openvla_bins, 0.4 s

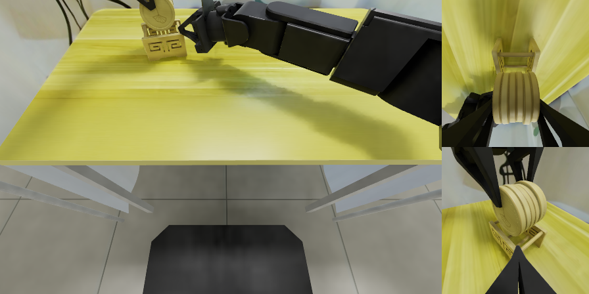R -93 -288 438, -85 -24 47, 46 -78 43, 0. L -162 -338 403, 33 39 86, -23 -85 47, 55. Base. Camera 310, 0 -49 -87

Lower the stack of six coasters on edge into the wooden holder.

128 128 128 128 128 128 0 129 133 139 129 128 129 107 128 128 128
